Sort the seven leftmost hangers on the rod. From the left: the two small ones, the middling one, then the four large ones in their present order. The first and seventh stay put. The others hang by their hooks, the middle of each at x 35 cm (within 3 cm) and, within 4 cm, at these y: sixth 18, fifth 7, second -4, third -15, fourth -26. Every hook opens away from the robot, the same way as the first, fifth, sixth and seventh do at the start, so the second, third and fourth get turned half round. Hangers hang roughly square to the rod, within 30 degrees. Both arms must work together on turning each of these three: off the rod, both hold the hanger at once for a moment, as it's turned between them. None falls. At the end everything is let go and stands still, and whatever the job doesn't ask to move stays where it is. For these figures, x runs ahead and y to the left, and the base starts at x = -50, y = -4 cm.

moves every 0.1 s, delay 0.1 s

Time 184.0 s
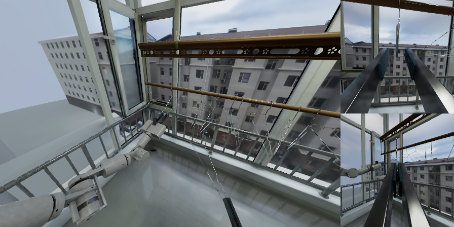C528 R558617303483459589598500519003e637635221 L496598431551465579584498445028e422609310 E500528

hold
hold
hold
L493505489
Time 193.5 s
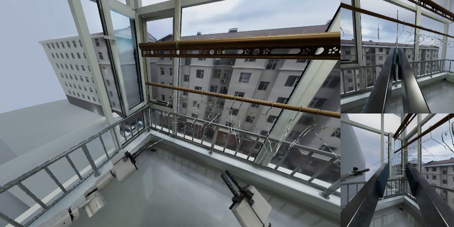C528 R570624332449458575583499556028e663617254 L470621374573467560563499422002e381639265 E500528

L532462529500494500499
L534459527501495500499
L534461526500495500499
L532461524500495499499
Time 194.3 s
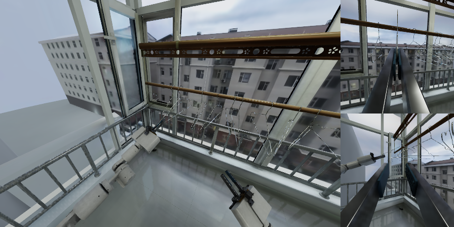C528 R570625332449458575583499556028e663618253 L495591396563466570574500433002e411637281 E500528

L502497501
hold
hold
L508499509499500501499
L515499517499500502499
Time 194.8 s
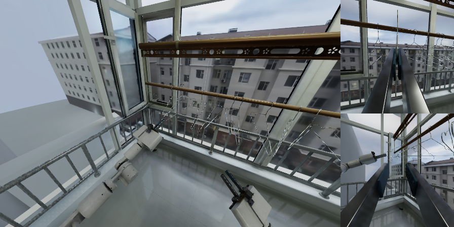C528 R570625332449458575583499556028e663618254 L497590397562466570575499434002e415636282 E500528

L515501518499500502499
L514502517
L511506512
L508509509500500500499
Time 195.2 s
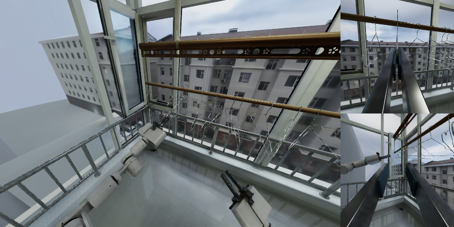C528 R570625332449458575583499556028e663618253 L503591404563468571575501434002e420632288 E500528

L507511508
L507510507
L505510505
L503509504
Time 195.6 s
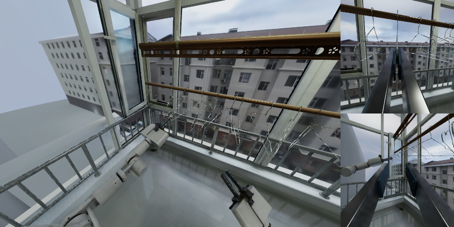C528 R570625332449458575583499556028e663618253 L506596408563469571575501434002e423629289 E500528

L501505502e497498504
Le495499503
hold
hold
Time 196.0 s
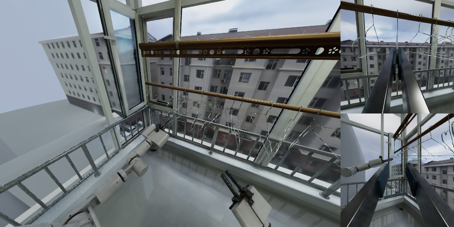C528 R570625332449458575583499556028e663618253 L506598408563468571575501434002e424629290 E500528

hold
R503500504501505500493 L500500500500500501527
R506500509503511500493 L501500500500500501527
R509501514505517501500 L500501500500500500518
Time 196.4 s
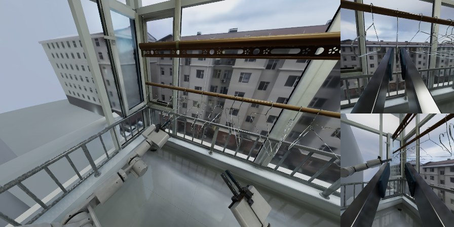C528 R571624333453456577586499552025e660620253 L506599409563469571575501434017e423629290 E500528

R512502517507521501500 L500500500
R512502518507523501500 L492503491
R513501519507524501500 L484507482
R512501518508523502500 L477512476
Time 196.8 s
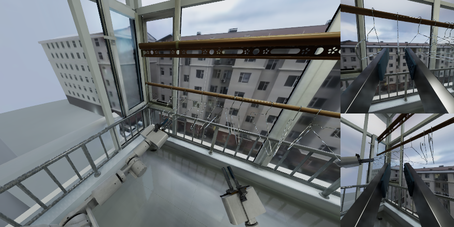C528 R576625341479448583598495521023e645632250 L504597406563467571575501434028e421631288 E500528

R512502518508523501500 L473515473
R513497520508524501500e442520505 L467522474500497500500
R513491522508523501500e442514512 L463526478501495499500
R512477524506518501500 L459528480501493499500
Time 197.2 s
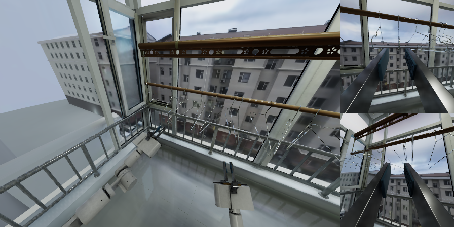C528 R582625348505439579599495490023e626641250 L494604396562468572576501435028e413638278 E500528

R511463526504513501500 L455532481501491499500
R508465521503507501500 L454533482502491498500
R505472514 L454532482502491499500e488508467
R503485507 L454532482501491499500e488506469
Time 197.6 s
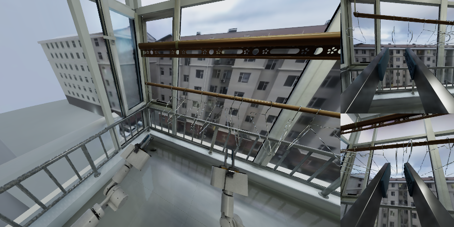C528 R587612359522433571595498468023e615642258 L472618388551464578584502446028e409645260 E500528

R501496501 L454532482501492498500
L459529483502492498500
L460528484501492499500
L470520488501494499500
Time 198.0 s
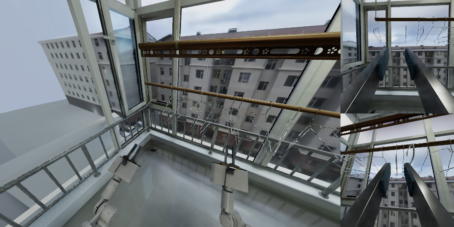C528 R587609360523433571595499468023e616642259 L453630380539460583590501457028e405647249 E500528

L478516491501496499500
L489508496
L498502499
hold
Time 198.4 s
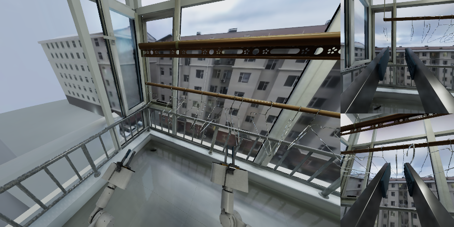C528 R587609360523433571595499468023e616642259 L445636377535459585593500462028e404647245 E500528

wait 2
R502492511
R505484521499500500500
R507480523
R507479523
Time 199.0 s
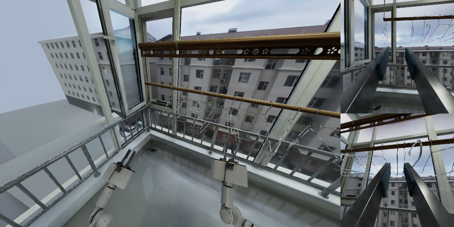C528 R588606365522434572595498469023e617641262 L445636377535459585593500462028e404647245 E500528

R507480521
R506481519
R503489510
R501497503
